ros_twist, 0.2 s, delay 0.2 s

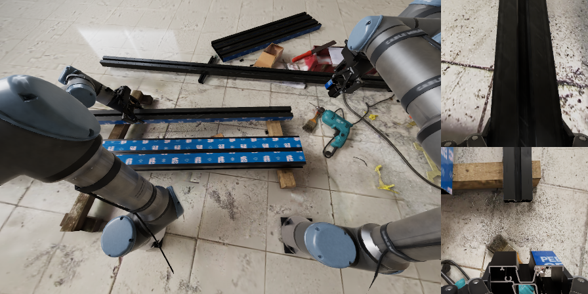R 597 -476 247, -1 21 -98, 100 6 0, 70. L 536 436 101, 4 -48 -88, -100 -6 -1, 71. Camera 78 -1 758, 40 3 -91, 3 -100 -2

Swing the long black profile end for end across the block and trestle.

right_twist: {linear: {x: 0.000, y: 0.000, z: 0.000}, angular: {x: 0.00, y: 0.00, z: 0.00}}
right_gripper: {position: 0.030}
left_twist: {linear: {x: 0.000, y: 0.000, z: 0.000}, angular: {x: 0.00, y: 0.00, z: 0.00}}
left_gripper: {position: 0.031}
